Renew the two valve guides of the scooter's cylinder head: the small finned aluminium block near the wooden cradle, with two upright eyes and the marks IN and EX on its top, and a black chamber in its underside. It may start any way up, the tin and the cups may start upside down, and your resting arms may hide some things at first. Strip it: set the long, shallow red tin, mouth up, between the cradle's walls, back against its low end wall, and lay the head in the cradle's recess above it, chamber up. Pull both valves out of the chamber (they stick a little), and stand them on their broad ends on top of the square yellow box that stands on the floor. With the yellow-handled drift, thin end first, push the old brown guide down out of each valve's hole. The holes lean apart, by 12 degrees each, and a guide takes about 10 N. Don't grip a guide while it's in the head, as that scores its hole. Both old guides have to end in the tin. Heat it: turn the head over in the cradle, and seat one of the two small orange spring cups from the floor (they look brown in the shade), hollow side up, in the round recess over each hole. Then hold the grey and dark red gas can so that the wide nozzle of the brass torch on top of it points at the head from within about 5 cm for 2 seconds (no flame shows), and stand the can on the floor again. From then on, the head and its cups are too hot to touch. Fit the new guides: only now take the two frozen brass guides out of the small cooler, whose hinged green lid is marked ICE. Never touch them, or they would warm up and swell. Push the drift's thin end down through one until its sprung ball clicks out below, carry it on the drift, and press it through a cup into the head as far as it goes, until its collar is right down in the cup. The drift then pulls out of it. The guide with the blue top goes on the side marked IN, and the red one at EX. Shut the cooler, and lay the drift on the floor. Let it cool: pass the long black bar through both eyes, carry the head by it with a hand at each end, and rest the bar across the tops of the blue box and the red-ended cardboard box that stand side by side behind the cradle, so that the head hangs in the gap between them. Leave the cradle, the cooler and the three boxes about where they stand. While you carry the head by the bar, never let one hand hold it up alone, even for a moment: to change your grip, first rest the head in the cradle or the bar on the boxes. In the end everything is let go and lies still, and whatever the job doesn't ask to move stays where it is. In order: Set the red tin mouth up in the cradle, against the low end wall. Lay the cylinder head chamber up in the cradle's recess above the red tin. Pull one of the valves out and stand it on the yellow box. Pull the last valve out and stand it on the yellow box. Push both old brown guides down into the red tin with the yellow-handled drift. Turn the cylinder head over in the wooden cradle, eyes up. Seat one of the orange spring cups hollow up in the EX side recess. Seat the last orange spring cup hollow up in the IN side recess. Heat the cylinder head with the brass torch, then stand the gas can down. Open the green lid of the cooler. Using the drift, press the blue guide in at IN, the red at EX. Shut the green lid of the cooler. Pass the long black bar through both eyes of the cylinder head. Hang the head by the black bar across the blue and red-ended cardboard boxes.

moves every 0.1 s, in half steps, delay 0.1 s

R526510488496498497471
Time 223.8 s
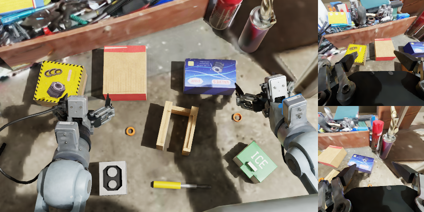C575 R560747336478561576596498529102e617683197 L456744324500560580600499500102e446687174

R550518473492494497471
R570524465491494495478
R545514480495498495494
R545516482495498495500e542468502
R556520476492494497500e554458506
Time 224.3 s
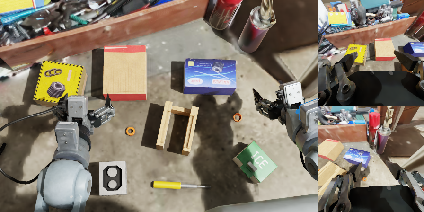C575 R570750331477566572595498532073e623678196 L456744324500560580600499500102e446687174

R575528472489494492500
R549520483493498495500
R546518486495496495500
R557522484490494497500e544460514
R579528483489494492500e552454519
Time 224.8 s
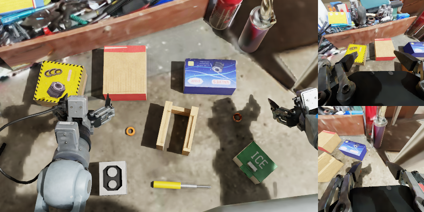C575 R582755326475571566593498537073e632670197 L456744324500560580600499500102e446687174

R550516491495496495500
R548518489493496495500
R556522488491494495500
R578528489491494493500
R550520491494498497500
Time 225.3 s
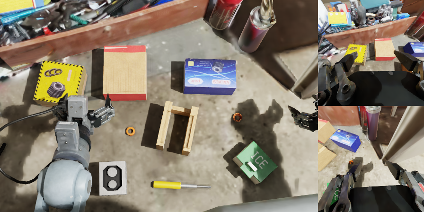C575 R597761322475577558590497543073e642661201 L456744324500560580600499500102e446687174

R552520491493498495500e527472522
R558522490491494495500e534466531
R576528489489492492500
R550520491492496497500
R551518493493496495500
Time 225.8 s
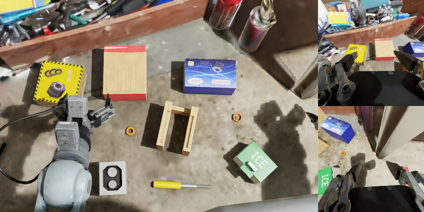C575 R609765320475582552589497546073e648655206 L456744324500560580600499500102e446687174

R558522490491494495500
R576526493489494494500
R549518497494496497500
R551518497495496495500
R558524492491494495500
